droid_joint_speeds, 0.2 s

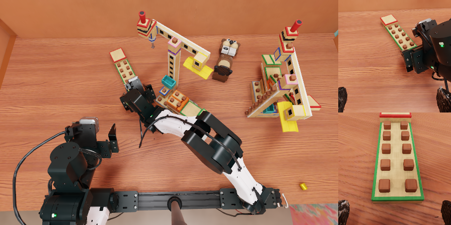R joints 51 134 84 16 22 13, 433 171 45, 78 35 -51, 42 -91 2, 83. L joints -2 25 36 -40 0 1, 223 242 226, 87 -2 -49, -4 -100 -2, 89. Camera 60 34 796, 34 -1 -94, -3 -100 0

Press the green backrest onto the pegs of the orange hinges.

[-0.02, 0.06, 0.08, 0.00, -0.01, -0.01, 0.13, 0.03, 0.01, 0.00, 0.01, 0.02, 0.00, 0.06]
